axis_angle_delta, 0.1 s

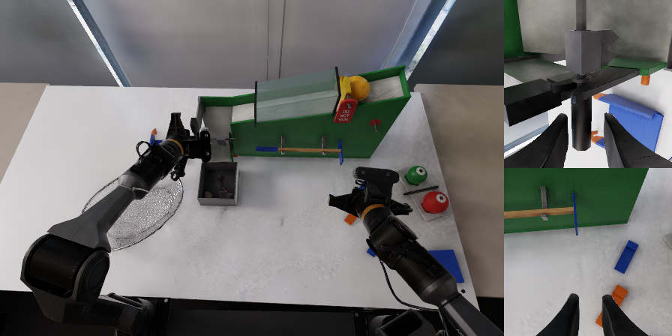R 290 -223 214, 69 -6 -72, -8 -100 1, 18. L 439 229 177, 70 1 -71, -71 -2 -70, 28. Camera 3 0 875, 46 5 -89, 6 -100 -2

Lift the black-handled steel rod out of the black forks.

right position: 0.0 0.0 0.0; gripper: 1.8
left position: 0.5 0.0 0.1; rotation: 0.65 -0.76 0.03 0.7; gripper: 2.6
